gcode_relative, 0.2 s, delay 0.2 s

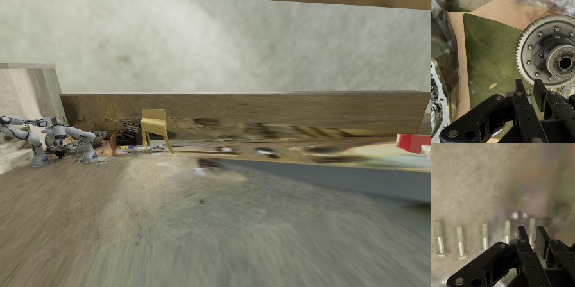R 93 124 18, 0 15 -99, 0 99 15, 17. L 331 283 214, 0 0 -100, -1 100 0, 17. Camera -2819 -1555 1229, 92 -17 -36, -19 -98 0

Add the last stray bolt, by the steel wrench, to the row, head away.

T1 G91 G1 X2.1 Y-3.5 Z29.6 A-0.2 B-0.1 C0.0 S16.7
T2 G91 G1 X0.0 Y0.0 Z0.0 A0.0 B0.0 C0.0 S17.5
